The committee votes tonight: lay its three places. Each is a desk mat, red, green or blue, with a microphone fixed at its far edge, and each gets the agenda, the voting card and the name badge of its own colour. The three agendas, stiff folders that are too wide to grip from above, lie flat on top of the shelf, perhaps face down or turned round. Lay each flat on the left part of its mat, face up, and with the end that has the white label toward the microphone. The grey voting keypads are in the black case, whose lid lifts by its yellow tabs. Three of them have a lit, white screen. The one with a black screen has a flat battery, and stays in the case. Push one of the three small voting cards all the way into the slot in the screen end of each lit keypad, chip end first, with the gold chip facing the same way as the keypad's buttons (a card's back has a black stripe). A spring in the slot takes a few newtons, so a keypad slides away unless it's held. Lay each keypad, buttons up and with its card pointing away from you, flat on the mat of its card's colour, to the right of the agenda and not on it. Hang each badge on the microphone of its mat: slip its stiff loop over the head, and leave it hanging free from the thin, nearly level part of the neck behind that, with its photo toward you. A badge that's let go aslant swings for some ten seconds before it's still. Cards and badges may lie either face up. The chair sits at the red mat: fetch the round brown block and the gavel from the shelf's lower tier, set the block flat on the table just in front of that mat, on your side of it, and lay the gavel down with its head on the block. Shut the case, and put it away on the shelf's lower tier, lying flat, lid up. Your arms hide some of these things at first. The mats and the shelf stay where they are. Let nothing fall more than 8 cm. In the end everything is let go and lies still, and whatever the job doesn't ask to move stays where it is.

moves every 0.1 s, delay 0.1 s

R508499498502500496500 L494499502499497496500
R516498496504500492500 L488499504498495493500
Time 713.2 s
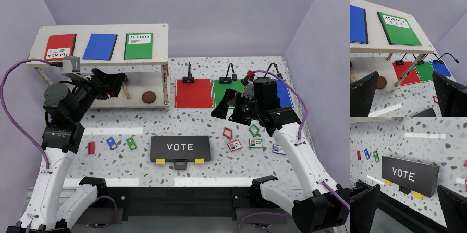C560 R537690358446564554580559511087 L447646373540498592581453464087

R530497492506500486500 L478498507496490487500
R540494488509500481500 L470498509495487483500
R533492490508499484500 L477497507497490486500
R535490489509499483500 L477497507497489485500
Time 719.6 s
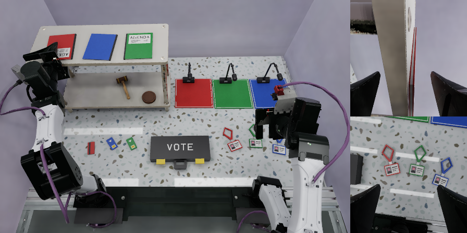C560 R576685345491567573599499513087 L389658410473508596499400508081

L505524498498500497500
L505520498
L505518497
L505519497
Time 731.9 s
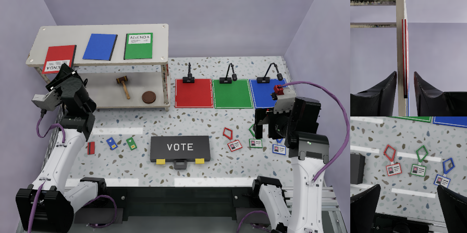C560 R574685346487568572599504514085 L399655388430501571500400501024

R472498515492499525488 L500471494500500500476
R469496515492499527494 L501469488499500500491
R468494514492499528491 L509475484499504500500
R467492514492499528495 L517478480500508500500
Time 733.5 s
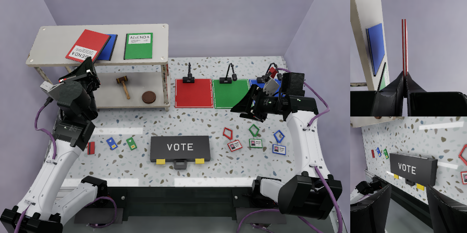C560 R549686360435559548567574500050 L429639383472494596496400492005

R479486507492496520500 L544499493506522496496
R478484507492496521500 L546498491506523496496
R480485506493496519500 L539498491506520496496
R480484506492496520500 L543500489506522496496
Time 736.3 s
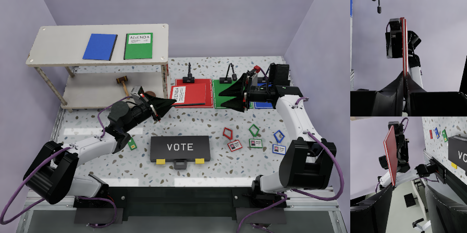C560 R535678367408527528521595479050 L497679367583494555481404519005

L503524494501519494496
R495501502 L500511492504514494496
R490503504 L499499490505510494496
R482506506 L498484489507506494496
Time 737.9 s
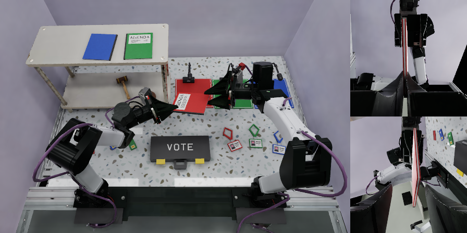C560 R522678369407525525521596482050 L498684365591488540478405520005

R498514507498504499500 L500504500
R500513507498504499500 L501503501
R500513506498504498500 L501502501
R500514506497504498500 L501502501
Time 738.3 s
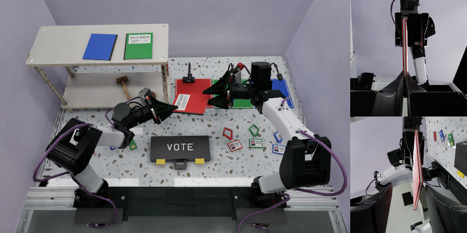C560 R521678370407525525521596483050 L498685365591488540478405521005

R500514505497504498500 L501502501
R500512504497503499500 L501502501
R500508503 L501502501
R500503503
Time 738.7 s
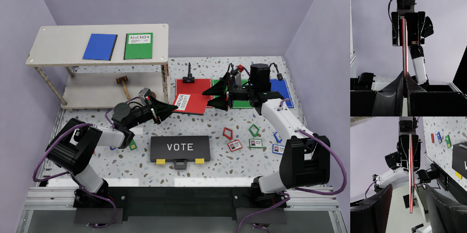C560 R521682371408527527522595479050 L498685365591488540478405521005

hold
hold
hold
hold
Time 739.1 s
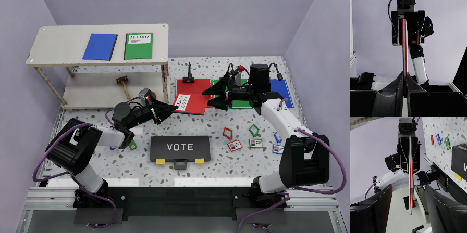C560 R521682371408527528521595479050 L498685365591489540479405521005

hold
R500499499500500500460
R500499499500500500460
R500499499500500500461
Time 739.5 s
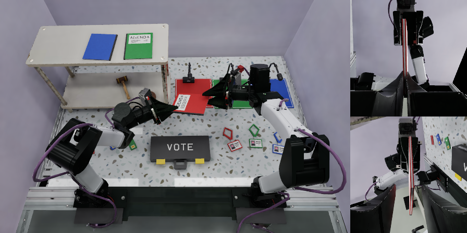C560 R521682371408527528521595479011 L498685365591489540479405521005

R500499499500500500488
R500499499500499500495
hold
R500499498500499500496
R500499498
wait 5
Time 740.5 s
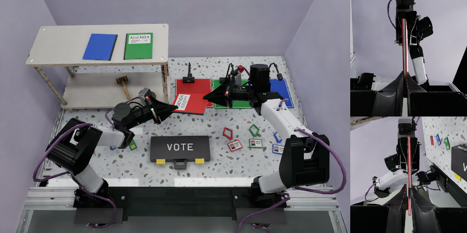C560 R521682371408527528522595479005 L498685365591489541479405521005

R500498499
R500498499
R500498499
R499498499
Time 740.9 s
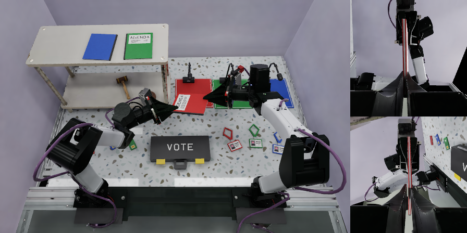C560 R521682371408528528522595479005 L498685365591489540479405521005

R499498499
hold
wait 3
L500500500500500500536
L500500500500500500536
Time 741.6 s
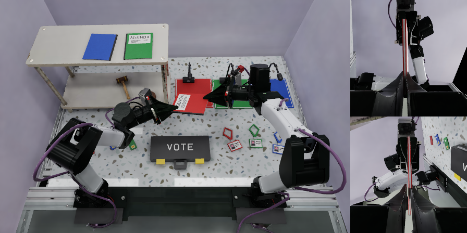C560 R521682371408528528522595479005 L498685365591489540479405521009

L500500499500500500531
R501499503
R502499504
R501499504
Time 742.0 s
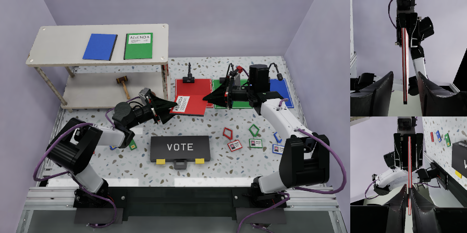C560 R521682370407527526522595479005 L498685365591489540479405521040

R501499504
R501499504 L487501494
R501499504 L476502489
R501499504 L466504484
R501500504 L461500480
R502498500501506497496 L474494487504497500500
R502497497501510495495 L487491495504494502500
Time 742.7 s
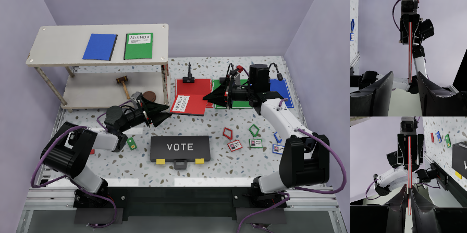C560 R521682370407527527522595480005 L488688363589491544480405522040

R504499495500516491495 L497489506505488506510
R505502492500519489495 L499493516503482510510
R507514496497522488496 L498495524502477512512
R510526503493525488495 L498494528501474513506
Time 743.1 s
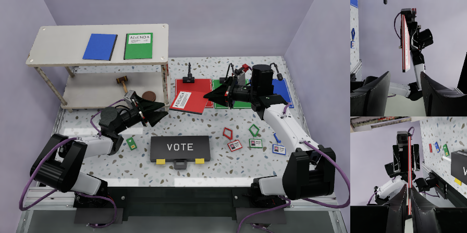C560 R522677370414531542526595482005 L487683365584492553483402513050

R513537512490527488495 L495492531501472514510
R515542518489528488495 L492492531500471514507
R515543523490528489495 L488490530500470514510
R516542527491528489495 L485488529500470514506
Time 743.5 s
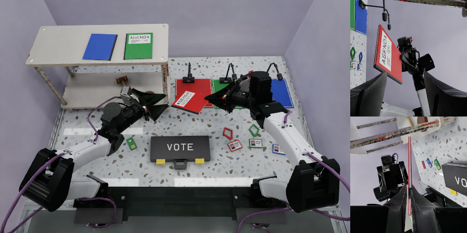C560 R524686373430543557529590468005 L487678372570499571491401507062

R515542531493528490495 L481486526500470514510
R514543536494529490495 L478483525500469514507
R511545539495529491495 L475480522500470513510
R510544540496529492495 L473479519499470512506
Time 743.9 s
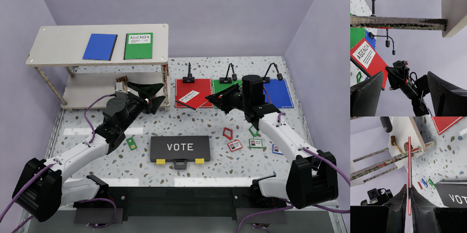C560 R527697381449553567528585455005 L483672378549504587501400504073

R509532531499523494495 L477486514499476510500
R508529532501523495495 L475485511499477509500
R505527533502524495495 L473484510499477510500
R503523529503520496495 L477484508499480508500
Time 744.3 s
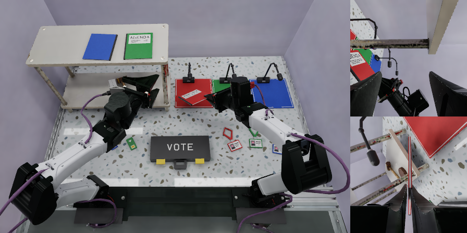C560 R527706390465558574523582447005 L477668382529508595509401506076

R499526530503522497495 L475477506501479508500
R497520534506523498495 L472477505500478508500
R497513532508521499495 L475481504500481508500
R493510531509520500495 L474480503500481507500
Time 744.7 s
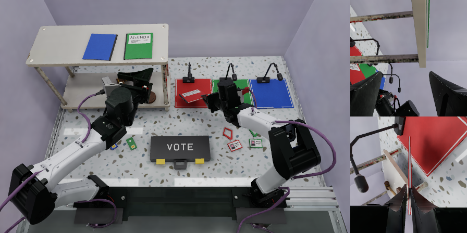C560 R524718397479561577518579442005 L472660385511508599514401507076

R493501529511520501495 L476485501499483507500
R492496529512519501495 L478486500498484507500
R492497525511517501495 L481487500499486506500
R498496520509514501495 L485492500499489505500
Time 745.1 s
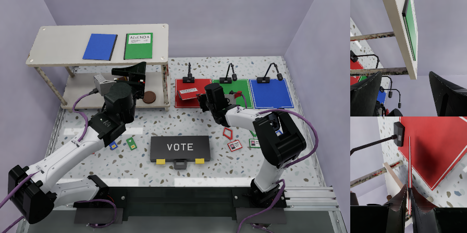C560 R519722402489557582510582444005 L466654385497508600517402508076

R500495516508513501495 L488497500498491505500
R500494513507511501495 L491498500498492505500
R498495512507510501495 L492496500498493504500
R496497510507509500495 L493495499498493504500
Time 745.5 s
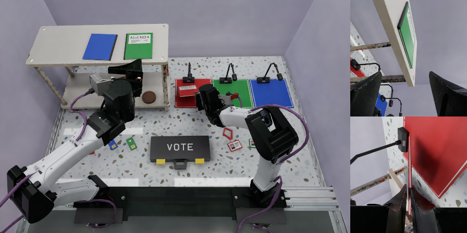C560 R518723405494553584505585447005 L463653385490508599520402510076

R497498510506509500495 L493496499498494504500
R498498509506509500495 L493496499498494504500
R499496509506508500495 L494498499498495504500
R501495507506507500495 L496500499499496503500
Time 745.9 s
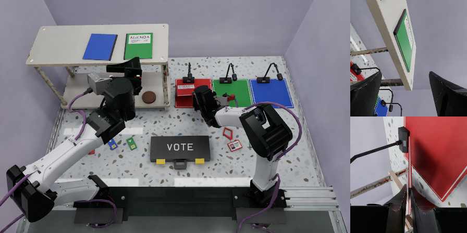C560 R515724407497552586502586448005 L461651385485508598521403511076

R503494506505506499495 L498501499499497503500
R504494505504505499495 L499502499499498502500
R504494504504505499495
R503495504503504499495
